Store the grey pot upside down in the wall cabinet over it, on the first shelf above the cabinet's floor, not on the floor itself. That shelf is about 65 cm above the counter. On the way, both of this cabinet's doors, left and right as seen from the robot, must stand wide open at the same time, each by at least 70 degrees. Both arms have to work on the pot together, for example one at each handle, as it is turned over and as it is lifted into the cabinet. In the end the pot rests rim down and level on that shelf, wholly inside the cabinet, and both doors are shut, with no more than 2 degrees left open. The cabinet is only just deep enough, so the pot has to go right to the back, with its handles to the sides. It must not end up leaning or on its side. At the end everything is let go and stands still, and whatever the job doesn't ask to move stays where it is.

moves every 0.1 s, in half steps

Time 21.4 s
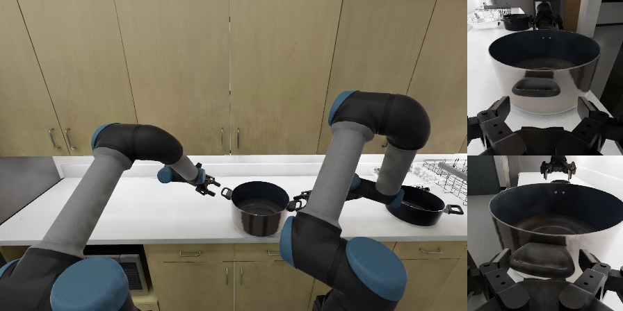C525 R574670470408538513514500599085 L480666495590538478476500403085

hold
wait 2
R502502498500506500500 L507500509500506500500
R502504498500510500500 L515500517500510500500
R504504496500510500500 L516500519500510500500
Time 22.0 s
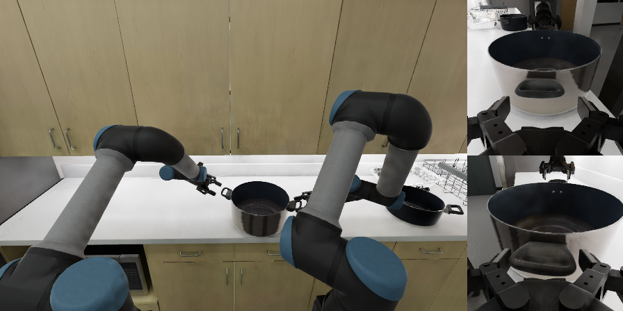C525 R575670470409538517518500598085 L481666497589538474472500404085

R502502498500510500500 L517504508
R502502498500510500500 L520506500
R502502498500510500500 L522508496
R502502498500506500500 L516506497500502500500
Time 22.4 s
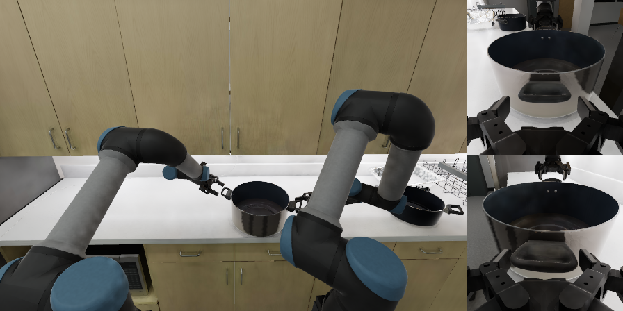C525 R575671470410538522524499597085 L485667498589538473471500404085

R500502498500506500500 L514506495
R500502498500506500500 L515506493
R500502498500506500500 L515508493
L515508493
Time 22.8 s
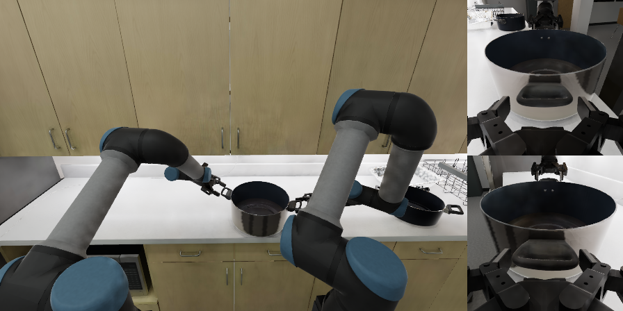C525 R575671470411538525527499596085 L487668497588538473470500404085

R500502500500504500500 L512508495
L513506493
R502500500500504502500 L510506495
R502500498500504502500 L508506495
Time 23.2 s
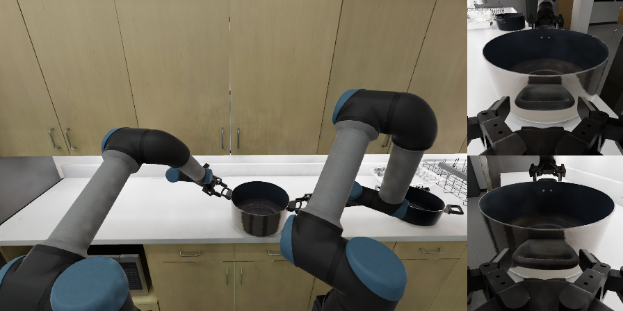C525 R576671470411538527529500596085 L489669497588538473470500405085

L508504495
L508504495
L508504495
L506502497
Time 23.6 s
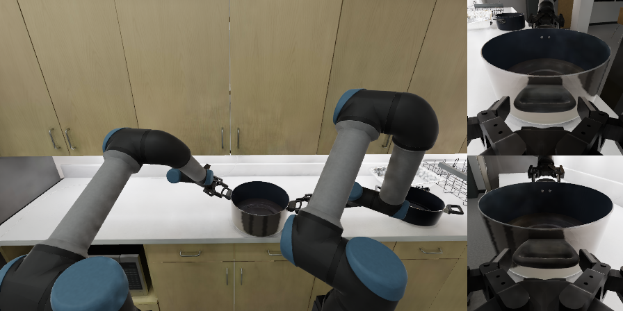C525 R576671469412537528530500595085 L490669497588538473470500405085

L506502495
L506504495
L506504495
L506504497
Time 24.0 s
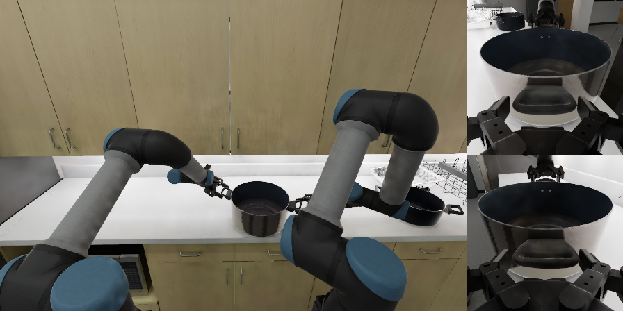C525 R576671469412537528530500595085 L491670496588538473470501405085

L506504497
L506504495
L506502495
L506502495
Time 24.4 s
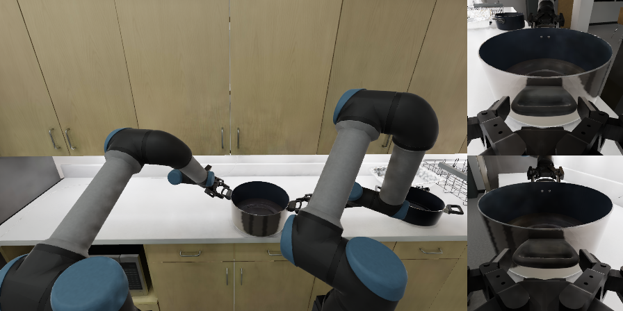C525 R576671469412537528530500595085 L492670496588538473470500405085

L504502496
L502502498
hold
hold
hold
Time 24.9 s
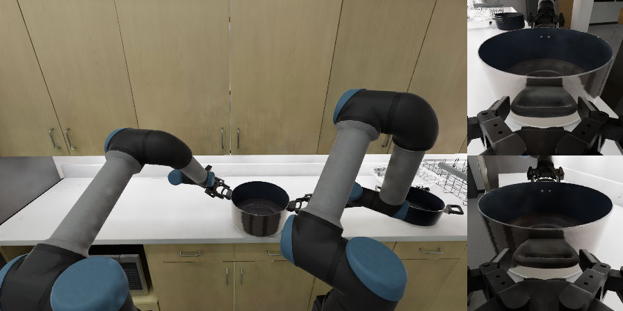C525 R576671469412537528530500595085 L492670496588538473470500405085

R500500500500500500460 L500500498500500500460
R500500500500500500460 L500498500500500500460
R500500500500500500460 L500498500500500500460
R500500500500500500460 L500498500500500500460
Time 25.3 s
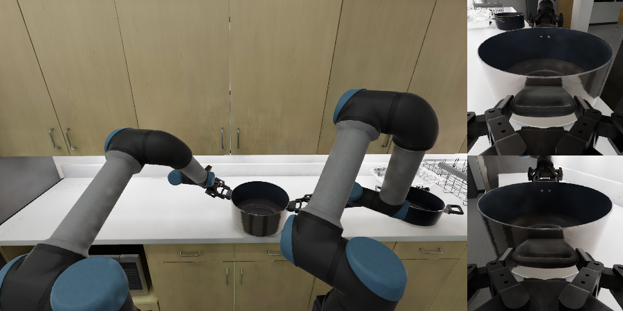C525 R576671469412537528530500595075 L492671495588538473470500405074

R500500500500500500460 L500498500500500500460
R500500500500500500460 L500498500500500500460
R496490496 L494488495
R491482491 L489478489
R487474487 L485470485
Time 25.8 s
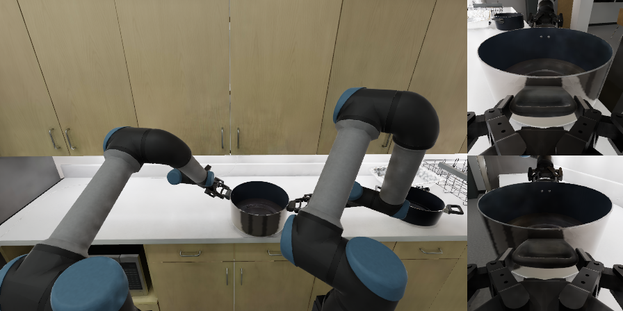C525 R575670468412537528530500595075 L491669494588538472470500405075

R487472489500498500490 L485468487
R485474489496498500490 L483472484496498502490
R483478486492498501490 L481476482494498501490
R481480484490498501490 L480478480490498503490
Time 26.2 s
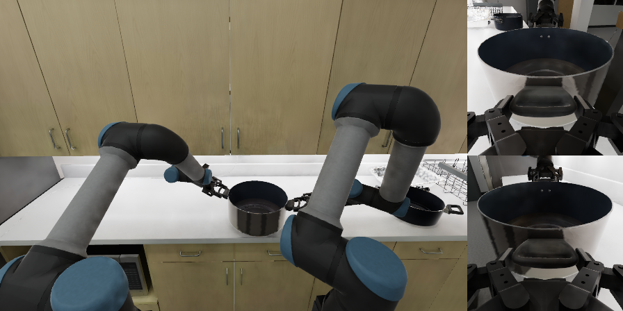C525 R572666465411538526529504595075 L488666491588538472471496404075

R481480484492498503490 L480476480492498503490
R485484489494498501490 L483478486494498501490
R483484488494500501490 L483480486494498501490
R481484488492498501490 L481478486492500501490
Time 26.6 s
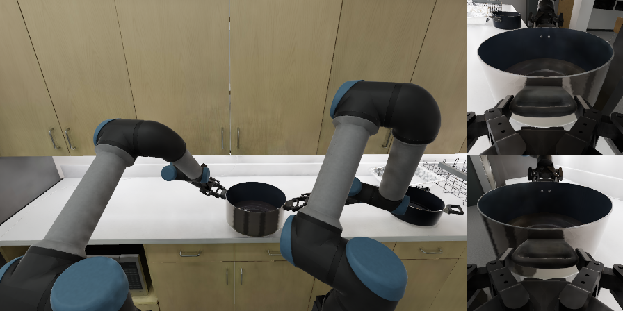C525 R569664462410538523529509595075 L485664487588537470472490405075

R479482484490498503490 L477474482492500503490
R479482484492498503490 L477476482492498501490
R485484491494500501490 L483480486494498501490
R483484490494500501490 L483480486494498501490
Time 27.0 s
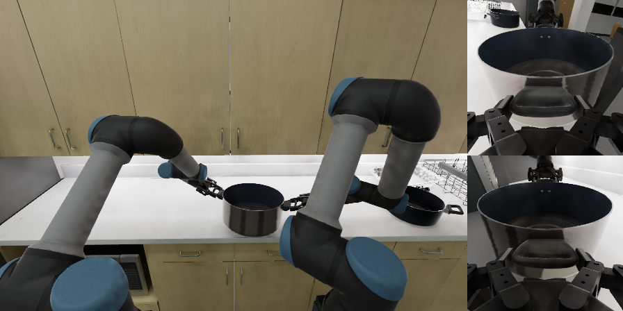C525 R566662459409537521528515595075 L482662484587537469473484405075

R481484490492498503490 L481478486492498501490
R477482486490498505490 L477476482490498501490
R477482486490498505490 L475476482490498501490
R483484490492500503490 L483478486494498501490
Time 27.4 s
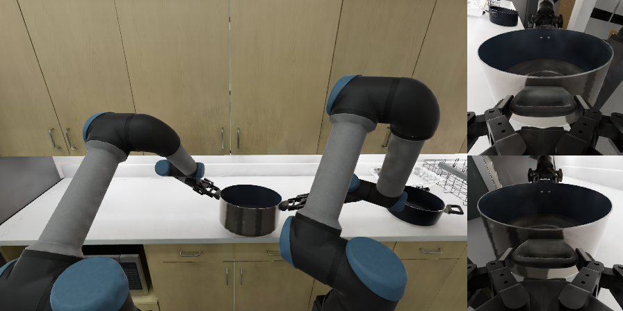C525 R563660457408536517527522594075 L478660480587536467474477406075

R483484490492500503490 L483478488492498501490
R481484490492500503490 L481478488490498501490
R475482486490498505490 L475476484488498501490
R475482486490498505490 L475476484490498501490
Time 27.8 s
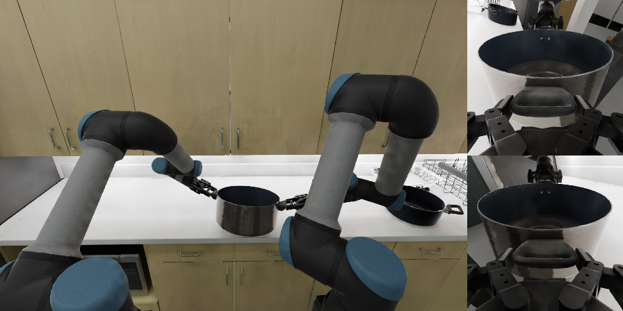C525 R559658454407534515526529592075 L475657477587534465475470408075

R483484490492498503490 L481480488492498499490
R481484492490500503490 L481480488492498499490
R479484490488500505490 L479480488490498501490
R475482488485500507490 L473476486486498501490
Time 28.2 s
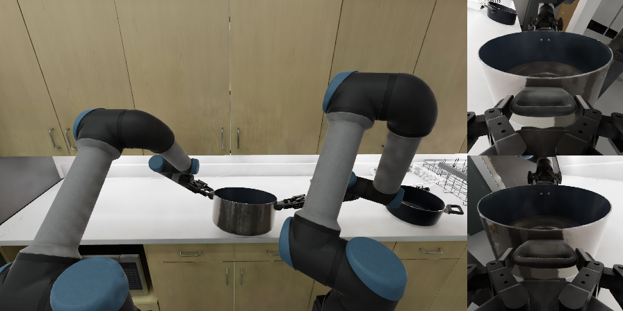C525 R556656452406533512524536590075 L471656474588532464476463410075

R475482488487498507490 L475476486486498501490
R481486492492500505490 L481480490490498499490
R478486494490500505490 L479480492490496501490
R476486496485500507490 L477480492486496501490
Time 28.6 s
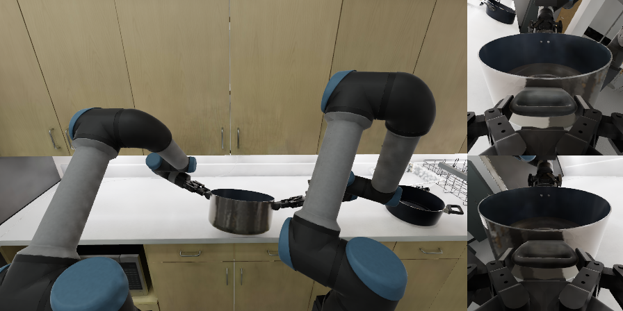C525 R552654450405530510523544587075 L467654471588529462478455414075

R472482494483500509490 L473476490484496501490
R474482494483500509490 L475478490484496501490
R472484496481500508490 L473480492482496500490
R470484497479500510490 L470480495480496502490
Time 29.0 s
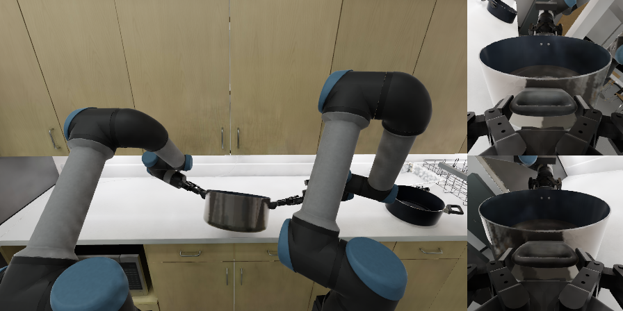C525 R548651449404526506520555581075 L462651469589525461480444419075

R468486499477502510490 L468478497478496502490
R476490500483502509490 L476486498484496501490
R476492502479502508490 L476488498480496500490
R474492502477502510490 L474492498476494502490
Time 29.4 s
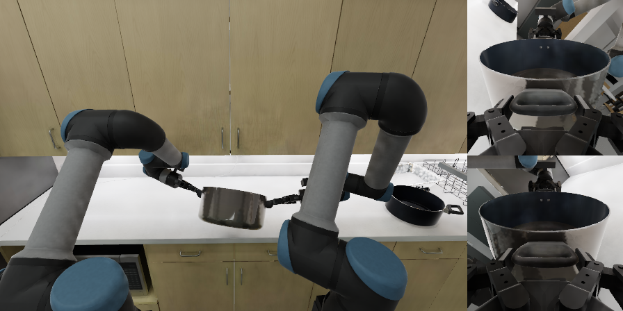C525 R543650448402521505518566573075 L458649468590520460483434427075

R472492502475502510490 L472492498476494502490
R472494502471502512490 L472494496472494504490
R472498502465502511490 L472496496466494503490
R472502502459504512490 L472502496459494505490
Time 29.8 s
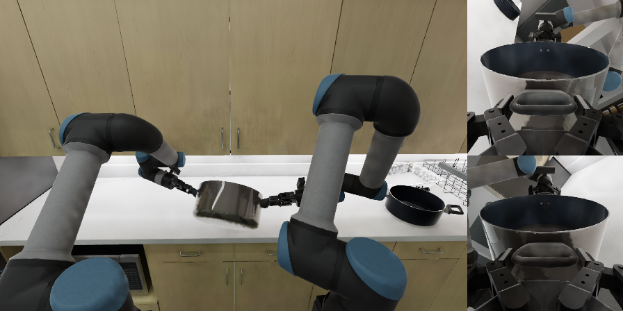C525 R538649448401515503514580559075 L453648467591514460487420442075

R474506500461504513490 L476506498459494505490
R480510500461504513490 L482510498459494507490
R484514501459502512490 L486512499459494508490
R492518501459502510490 L492518497459496508490
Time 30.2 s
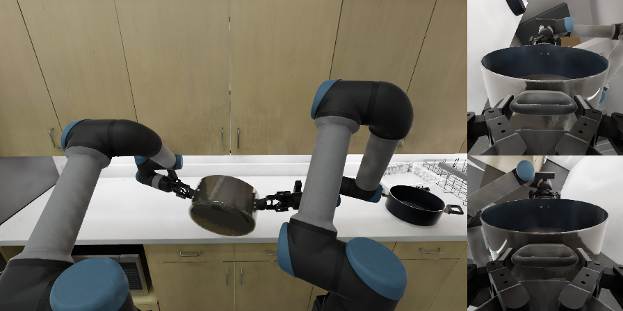C525 R535651448400508502508593537075 L450650466592508461492407464075

R496522502459502510490 L496520500459498508490
R498524500459502508490 L498522502459498508490
R498524500457500508490 L498524502459498508490
R498522500457500508490 L498524502459500508490
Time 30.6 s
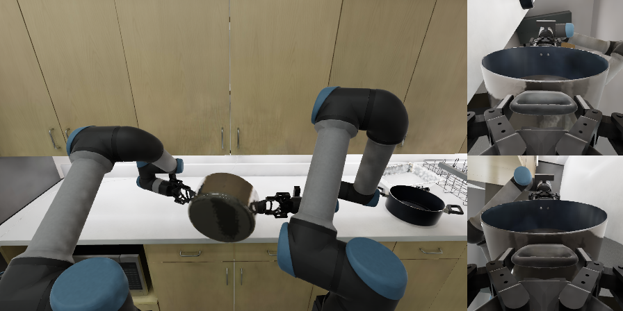C525 R535655448400503501503599512075 L450654466592502460498401489075

R498522500457500510490 L498522502459500508490
R496520496459502510490 L499518506459502508490
R497518494459504510490 L499516508459504508490
R497514492459506510490 L501516512461506509490
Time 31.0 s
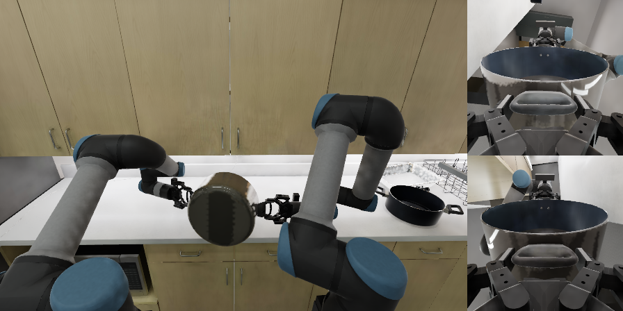C525 R535659447400497503497599486075 L450658467591497459503401515075

R497514492459508510490 L501514512461508511490
R495514492459508510490 L501514516461508511490
R495516492459508510490 L500514518459510510490
R497518494459510510490 L502518518461506511490
